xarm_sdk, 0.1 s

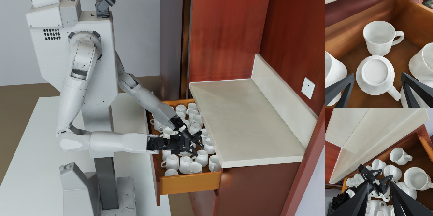R 487 -333 255, 84 36 -41, -4 -70 -71, 39. L 592 -216 91, 59 -51 -62, -65 -76 1, 80. Base. Camera 201 -1549 1342, 10 82 -56, 99 -12 0
right.set_servo_cartesian([486.8, -332.6, 255.4, -119.8, -35.1, -48.3])
right.set_gripper_position(365)
left.set_servo_cartesian([591.7, -216.2, 90.6, 179.2, -51.4, -40.1])
left.set_gripper_position(759)
base.move(0.0, 0.0, 0.0)

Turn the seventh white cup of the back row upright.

right.set_gripper_position(379)
left.set_servo_cartesian([595.6, -218.6, 88.8, 179.2, -51.5, -40.0])
left.set_gripper_position(768)
